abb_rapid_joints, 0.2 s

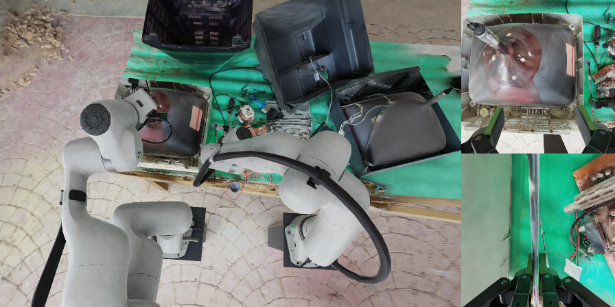R joints 46 23 10 -135 61 172 -7, 331 139 42, 3 37 -93, 9 -93 -37, 10. L joints 5 -63 5 -160 1 127 10, 350 358 410, 49 2 -87, 0 -100 -2, 91. Camera -30 52 1172, 32 1 -95, 6 -100 1
T_ROB_R: MoveAbsJ [46.1,22.9,10.4,-134.5,60.6,172.4,-7.1], vmax, fine, tool0;
T_ROB_R: g_MoveTo 9.9;
T_ROB_L: MoveAbsJ [5.4,-63.0,5.1,-160.5,1.4,126.9,10.3], vmax, fine, tool0;
T_ROB_L: g_MoveTo 90.8;

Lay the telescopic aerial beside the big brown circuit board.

T_ROB_R: MoveAbsJ [43.8,25.8,12.9,-132.4,64.2,174.6,-11.4], vmax, fine, tool0;
T_ROB_R: g_MoveTo 0.0;
